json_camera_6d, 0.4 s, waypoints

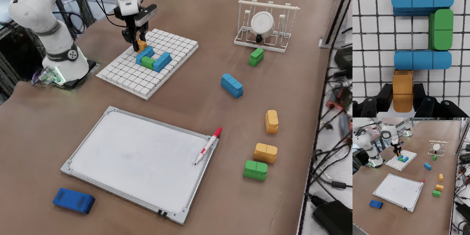R -161 -322 1166, 10 63 77, -57 67 -47, 30. Camera 740, -11 -63 -77
{"arm": {"position": [-0.161, -0.322, 1.166], "rotation": [0.812, 0.394, -0.431, -0.574, 0.670, -0.470], "gripper": 0.030}}

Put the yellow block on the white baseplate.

{"arm": {"position": [-0.157, -0.321, 1.169], "rotation": [0.812, 0.398, -0.427, -0.575, 0.668, -0.471], "gripper": 0.000}}
